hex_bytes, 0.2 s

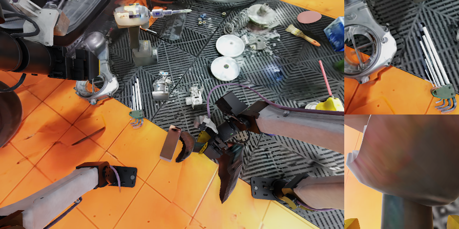R 89 523 41, -73 52 -46, 7 71 70, 65. L -258 284 227, 4 86 50, 99 3 -12, 94. Camera 563, -3 95 31, 100 3 0

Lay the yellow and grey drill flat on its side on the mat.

81B7DC79F7F48137ED4C17F88E79327CB9A0832000
